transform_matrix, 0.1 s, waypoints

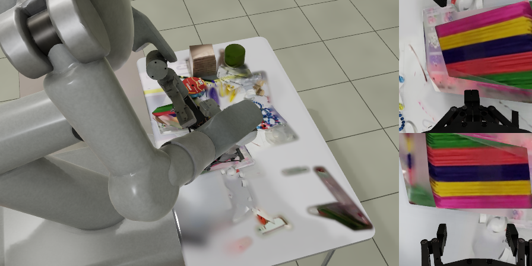R 315 -82 62, -5 29 -96, 98 18 0, 69. L 308 43 58, 45 -38 -81, -88 -5 -46, 0. Camera 58 -763 1101, 17 60 -78, 96 -27 0
right matrix: -0.178 0.983 -0.050 0.315 0.940 0.185 0.286 -0.082 0.291 0.004 -0.957 0.062; gripper: 0.069
left matrix: -0.136 -0.885 0.446 0.308 -0.922 -0.051 -0.383 0.043 0.362 -0.463 -0.809 0.058; gripper: 0.000

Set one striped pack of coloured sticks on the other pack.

right matrix: -0.179 0.982 -0.052 0.316 0.940 0.187 0.286 -0.077 0.291 0.002 -0.957 0.027
left matrix: -0.136 -0.885 0.445 0.309 -0.922 -0.051 -0.383 0.047 0.362 -0.462 -0.809 0.028
